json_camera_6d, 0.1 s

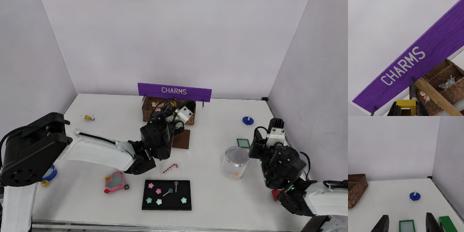R 302 58 674, 13 -65 74, 99 11 -8, 40. L -12 -31 681, 14 -71 69, 70 56 44, 20. Camera 691, 2 -74 -67
{"right": {"position": [0.302, 0.058, 0.674], "rotation": [0.027, -0.749, -0.662, 0.991, 0.108, -0.082], "gripper": 0.040}, "left": {"position": [-0.012, -0.031, 0.681], "rotation": [0.698, -0.422, -0.579, 0.703, 0.558, 0.441], "gripper": 0.020}}

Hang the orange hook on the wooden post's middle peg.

{"right": {"position": [0.302, 0.058, 0.674], "rotation": [0.027, -0.749, -0.662, 0.991, 0.108, -0.082], "gripper": 0.040}, "left": {"position": [-0.009, -0.026, 0.690], "rotation": [0.709, -0.424, -0.563, 0.690, 0.583, 0.430], "gripper": 0.014}}
